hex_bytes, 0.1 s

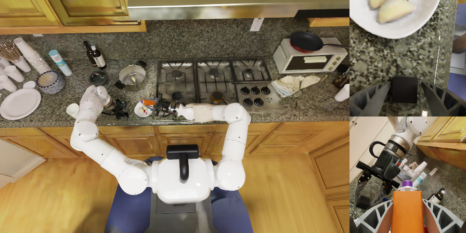R -198 950 646, -97 -4 25, 21 -67 71, 34. L -359 1086 632, 33 94 7, 18 1 -98, 44. Camera 1092, -1 87 49, 100 2 0

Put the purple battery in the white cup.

800800800800800800C2282B80E7888008008007A3
